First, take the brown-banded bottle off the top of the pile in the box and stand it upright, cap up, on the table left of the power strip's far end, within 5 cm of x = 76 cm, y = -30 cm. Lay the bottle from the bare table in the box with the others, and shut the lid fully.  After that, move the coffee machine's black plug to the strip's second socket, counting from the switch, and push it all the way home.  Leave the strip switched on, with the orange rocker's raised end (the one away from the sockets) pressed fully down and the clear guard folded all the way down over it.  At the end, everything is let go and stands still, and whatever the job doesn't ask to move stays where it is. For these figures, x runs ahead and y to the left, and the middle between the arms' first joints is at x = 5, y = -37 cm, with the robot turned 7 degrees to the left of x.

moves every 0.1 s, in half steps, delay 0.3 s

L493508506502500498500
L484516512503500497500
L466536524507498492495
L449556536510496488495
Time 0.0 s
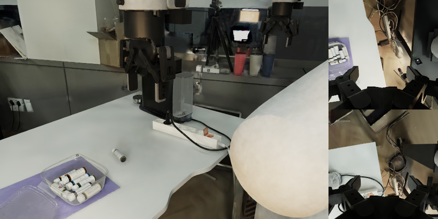C522 R610539521499600502566502425085e690456432 L488542377500600499565499424085e565456288

L449564536509498486495
L444574541510498481495
L441574546510498481495
L434572552512498481500
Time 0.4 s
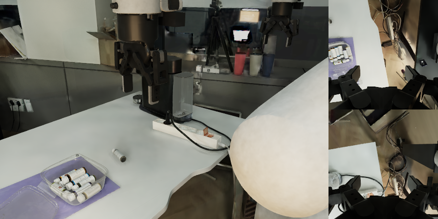C522 R610539521499600502566502425085e690456432 L484544379500600503566502425080e562455290

L448556542509498484500
L446558545509500484495
L446560551511500483495
L441566556513500485495
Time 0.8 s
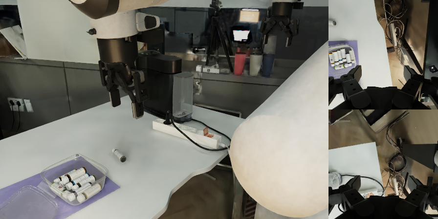C522 R610539521499600502566502425085e690456432 L476554384507599509568502426075e552450299

L453556545510500488500
L449560546508498488495
L445562549509498486495
L438568555513498485500
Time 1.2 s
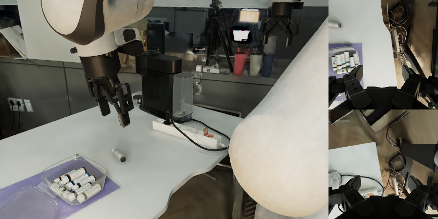C522 R610539521499600502566502425085e690456432 L468561389513598515569502427070e542448309

L448558544510500488500
L442564544508500490495
L441566548510500490495
L434570554512498487500
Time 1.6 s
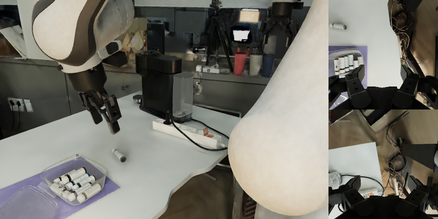C522 R610539521499600502566502425085e690456432 L462568394519596521570502429065e533448318

L446560543508500490500
L442564542508500490495
L440566544510500488495
L435570547511498485500
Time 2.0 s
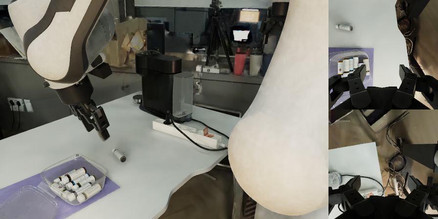C522 R610539521499600502566502425085e690456432 L455575400524594526571502430060e523451329

L446558534510500488500
L445562537510500488495
L444564541511500485495
L439568548515498484500
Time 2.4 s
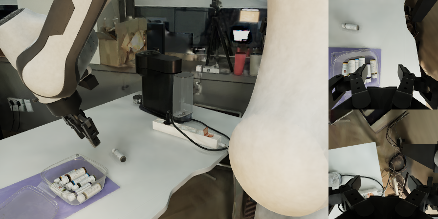C522 R610539521499600502566502425085e690456432 L447583405527591531572502431055e514456338

L450556542512500487500
L446562543512500487495
L445564547513500485495
L440566552517498484500
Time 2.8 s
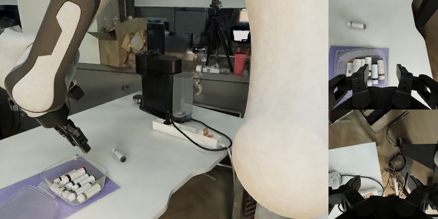C522 R610539521499600502566502425085e690456432 L439590409531588535573501432050e506463346

L450558544513500487500
L451556539514500489500
L459550538512500489500
L463542537512500491500
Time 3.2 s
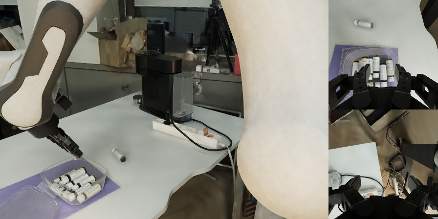C522 R610539521499600502566502425085e690456432 L432597414536584540574500433045e497471351

L467536534512500491500
L472532531510500492500
L477528526510500492500
L484522520509500494500
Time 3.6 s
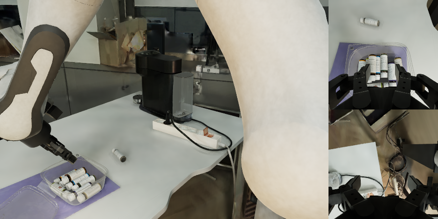C522 R610539521499600502566502425085e690456432 L427604418539582543575500434045e490479354

L486520520509500494495
L486518520509500494495
L486520520509500494495
L484522520509500494500
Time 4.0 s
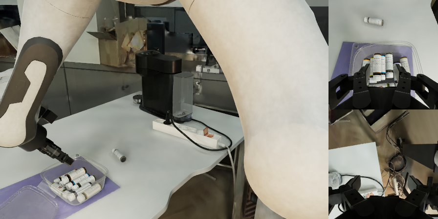C522 R610539521499600502566502425085e690456432 L424607420540580545575499434045e486484354

L487520517507500496500
L491516514507500496500
L495512513507500496500
L498510511507500496500
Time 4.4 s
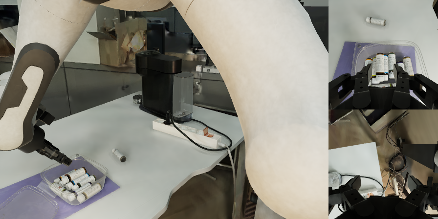C522 R610539521499600502566502425085e690456432 L422608421541579546575499434040e484486355

L498508511505500497500
L498508509505500497500
L497508507
L499508504
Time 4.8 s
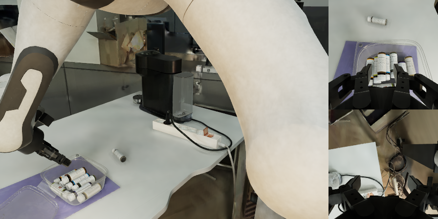C522 R610539521499600502566502425085e690456432 L421609422541578547576499434040e483488355

L498504502
hold
hold
hold
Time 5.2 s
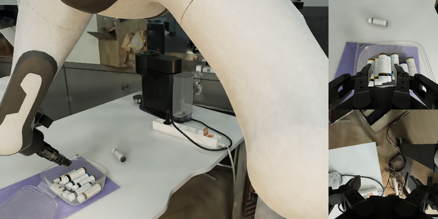C522 R610539521499600502566502425085e690456432 L421610423542577548576500434040e483489355

hold
hold
hold
hold
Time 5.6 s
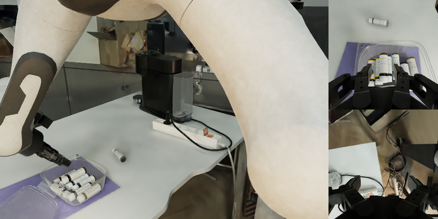C522 R610539521499600502566502425085e690456432 L421610423542577549575500434040e482490355

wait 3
L507510503
L510520506
L515542511
L518562517
L518574518
L515578519
L508568519
L501554516
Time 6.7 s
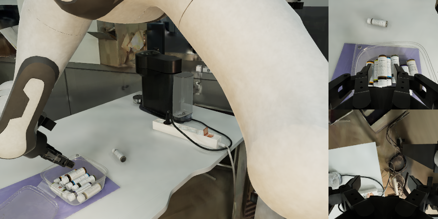C522 R610539521499600502566502425085e690456432 L423613425544576549575499434040e482491356

L495540515
L493532514
L490524512
L490520510
